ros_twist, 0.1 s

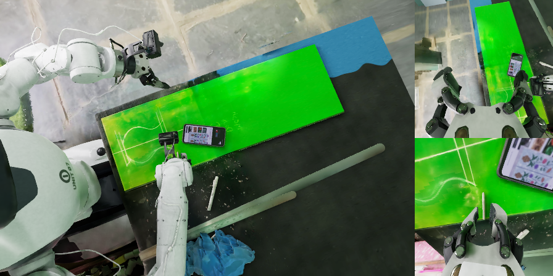R 381 -23 30, 5 26 -97, 98 -19 0, 24. L 456 244 273, 81 -11 -58, -14 -99 0, 120. Camera 451 -128 1162, 5 13 -99, 94 -34 1

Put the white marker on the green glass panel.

right_twist: {linear: {x: -0.002, y: -0.006, z: -0.024}, angular: {x: 0.00, y: 0.00, z: 0.00}}
right_gripper: {position: 0.024}
left_twist: {linear: {x: 0.000, y: 0.000, z: 0.000}, angular: {x: 0.00, y: 0.00, z: 0.00}}
left_gripper: {position: 0.120}
